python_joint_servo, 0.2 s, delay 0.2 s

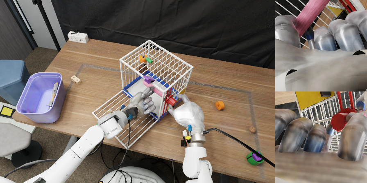R joints -81 -5 -5 -118 -54 3 -4, 516 -103 174, 55 67 -49, -82 53 -21, 28, tips -46 -151 218, -50 -200 220, -19 -163 137, 1 -168 131, 22 -172 125. L joints 58 17 25 -109 -80 16 32, 573 -5 178, 62 -67 42, 36 -23 -90, 21, tips -40 146 213, -42 192 217, -11 152 137, 10 155 132, 31 158 127. Camera 35 -43 880, 58 12 -80, 21 -98 0
right.servo_j([-1.417, -0.088, -0.080, -2.061, -0.937, 0.060, -0.064])
right.gripper.move(0.028)
right.move_thumb(-0.046, -0.151, 0.218)
right.move_index(-0.050, -0.200, 0.220)
right.move_middle(-0.019, -0.163, 0.137)
right.move_ring(0.001, -0.168, 0.131)
right.move_little(0.022, -0.172, 0.125)
left.servo_j([1.015, 0.297, 0.434, -1.906, -1.393, 0.274, 0.555])
left.gripper.move(0.021)
left.move_thumb(-0.040, 0.146, 0.213)
left.move_index(-0.042, 0.192, 0.217)
left.move_middle(-0.011, 0.152, 0.137)
left.move_ring(0.010, 0.155, 0.132)
left.move_little(0.031, 0.158, 0.127)

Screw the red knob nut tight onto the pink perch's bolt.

right.servo_j([-1.249, 0.087, -0.034, -2.327, -0.844, -0.604, 0.729])
right.gripper.move(0.005)
left.servo_j([1.015, 0.297, 0.435, -1.908, -1.395, 0.277, 0.552])
left.gripper.move(0.000)
left.move_index(-0.042, 0.191, 0.217)
